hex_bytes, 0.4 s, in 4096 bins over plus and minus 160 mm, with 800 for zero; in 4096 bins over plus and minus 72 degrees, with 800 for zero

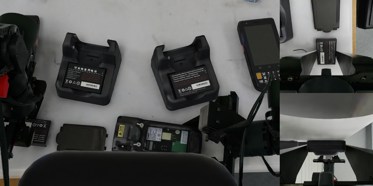R 78 833 383, -88 45 13, -15 1 -99, 68. L -193 823 407, 1 100 -1, -13 -1 -99, 45. Camera 849, 0 87 50, 100 0 0

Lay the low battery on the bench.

800800800800800800AC67FF7FF866800800800FFF
